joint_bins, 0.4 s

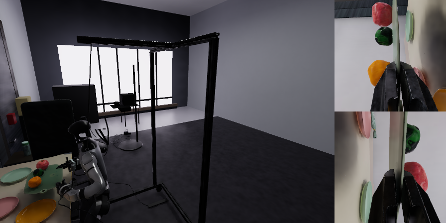R joints 29 -36 5 -36 -64 -7 -16, 221 -136 106, 91 42 3, -5 3 100, 5. L joints 11 55 -10 -23 58 -33 21, 205 68 106, 52 -85 2, 4 0 -100, 4. Camera -40 1221 850, -42 -87 -26, -90 44 0

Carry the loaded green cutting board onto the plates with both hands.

57 131 146 163 138 129 157 0 91 128 122 166 114 121 125 0
